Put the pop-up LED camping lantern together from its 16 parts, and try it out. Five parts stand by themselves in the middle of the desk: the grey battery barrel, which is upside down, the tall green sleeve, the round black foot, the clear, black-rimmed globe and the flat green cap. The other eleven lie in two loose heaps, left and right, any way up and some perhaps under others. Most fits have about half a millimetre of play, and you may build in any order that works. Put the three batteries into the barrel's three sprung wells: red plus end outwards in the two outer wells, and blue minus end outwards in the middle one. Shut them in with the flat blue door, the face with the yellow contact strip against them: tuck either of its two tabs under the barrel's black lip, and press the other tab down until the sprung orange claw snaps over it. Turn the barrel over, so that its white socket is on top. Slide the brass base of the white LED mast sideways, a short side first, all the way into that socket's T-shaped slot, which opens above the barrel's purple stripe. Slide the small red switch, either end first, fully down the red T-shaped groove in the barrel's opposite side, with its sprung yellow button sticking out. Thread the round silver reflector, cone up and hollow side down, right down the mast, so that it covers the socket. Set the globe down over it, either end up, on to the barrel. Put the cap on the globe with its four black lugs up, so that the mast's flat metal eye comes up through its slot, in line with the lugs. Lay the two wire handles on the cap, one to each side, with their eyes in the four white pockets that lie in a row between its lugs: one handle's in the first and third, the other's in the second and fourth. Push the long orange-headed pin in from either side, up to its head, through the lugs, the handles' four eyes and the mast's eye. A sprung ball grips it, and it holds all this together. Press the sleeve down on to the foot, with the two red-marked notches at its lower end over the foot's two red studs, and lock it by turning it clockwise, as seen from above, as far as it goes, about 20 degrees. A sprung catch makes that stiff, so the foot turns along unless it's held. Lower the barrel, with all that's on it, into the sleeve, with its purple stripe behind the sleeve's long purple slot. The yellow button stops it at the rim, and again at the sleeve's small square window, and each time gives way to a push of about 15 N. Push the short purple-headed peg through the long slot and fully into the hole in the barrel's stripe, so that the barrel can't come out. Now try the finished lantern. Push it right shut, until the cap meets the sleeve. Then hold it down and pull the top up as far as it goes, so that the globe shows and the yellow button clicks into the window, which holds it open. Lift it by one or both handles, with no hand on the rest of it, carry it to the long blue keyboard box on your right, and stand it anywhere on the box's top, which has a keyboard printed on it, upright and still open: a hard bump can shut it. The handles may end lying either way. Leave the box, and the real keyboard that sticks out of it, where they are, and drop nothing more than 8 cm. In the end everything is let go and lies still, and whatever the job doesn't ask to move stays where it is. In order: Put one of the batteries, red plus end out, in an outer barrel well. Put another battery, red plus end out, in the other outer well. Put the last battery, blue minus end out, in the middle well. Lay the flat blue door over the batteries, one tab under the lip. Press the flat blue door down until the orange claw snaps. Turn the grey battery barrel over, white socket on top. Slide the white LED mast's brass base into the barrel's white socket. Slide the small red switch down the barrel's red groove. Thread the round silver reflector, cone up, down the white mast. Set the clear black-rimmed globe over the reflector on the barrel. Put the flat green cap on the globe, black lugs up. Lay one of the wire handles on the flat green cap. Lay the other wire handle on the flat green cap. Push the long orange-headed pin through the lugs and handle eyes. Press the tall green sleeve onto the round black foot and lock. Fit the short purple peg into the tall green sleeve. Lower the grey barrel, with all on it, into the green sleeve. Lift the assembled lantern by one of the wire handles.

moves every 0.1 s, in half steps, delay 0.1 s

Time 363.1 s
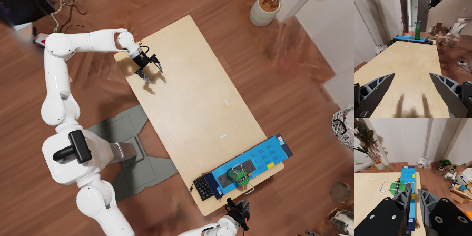C581 R587771195565565540553500415015e470734150 L473802353563550441432499427082e369733362

hold
hold
hold
hold
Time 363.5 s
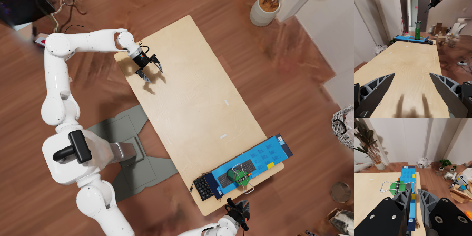C581 R587771195565565540553500415015e470734150 L473802353563550441432499427082e369733362

hold
hold
hold
